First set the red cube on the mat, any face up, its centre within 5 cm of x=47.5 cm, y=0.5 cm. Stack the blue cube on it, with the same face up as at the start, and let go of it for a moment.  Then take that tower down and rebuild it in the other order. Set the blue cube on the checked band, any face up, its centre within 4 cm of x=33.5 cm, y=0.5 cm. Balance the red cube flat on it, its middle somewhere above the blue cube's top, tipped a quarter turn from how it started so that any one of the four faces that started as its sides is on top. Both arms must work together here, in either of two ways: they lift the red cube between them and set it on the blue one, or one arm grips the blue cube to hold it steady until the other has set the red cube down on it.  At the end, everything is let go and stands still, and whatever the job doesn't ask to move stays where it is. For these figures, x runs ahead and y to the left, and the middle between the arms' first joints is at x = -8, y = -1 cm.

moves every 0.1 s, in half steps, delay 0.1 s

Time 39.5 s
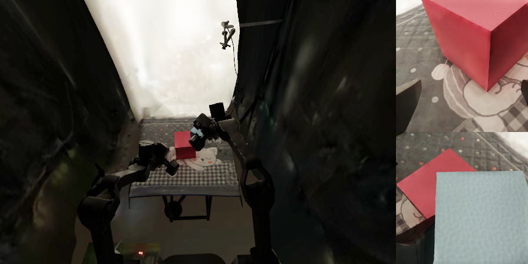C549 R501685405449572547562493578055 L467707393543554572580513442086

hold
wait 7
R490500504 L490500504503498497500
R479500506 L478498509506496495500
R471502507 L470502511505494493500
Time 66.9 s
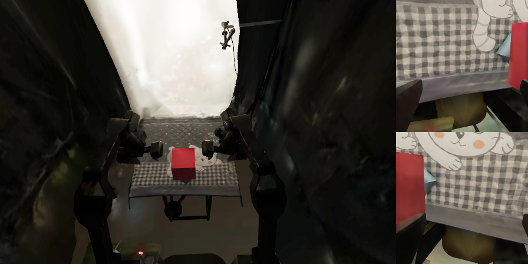C549 R523687372473596507596526509084 L449687368527596510596473501085

hold
hold
hold
hold
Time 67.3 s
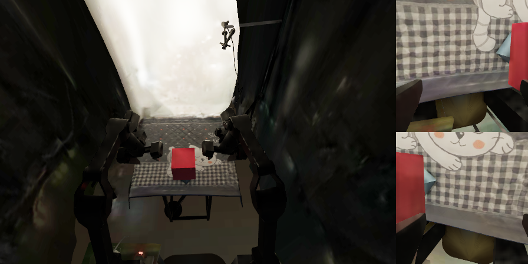C549 R523687372473596507596526509084 L449687368527596510596473501085

hold
hold
hold
hold
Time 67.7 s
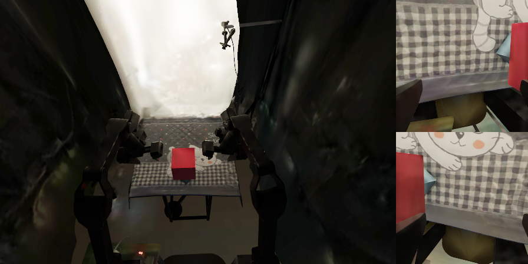C549 R523687372473596507596526508084 L449687368527596510596473501085

done
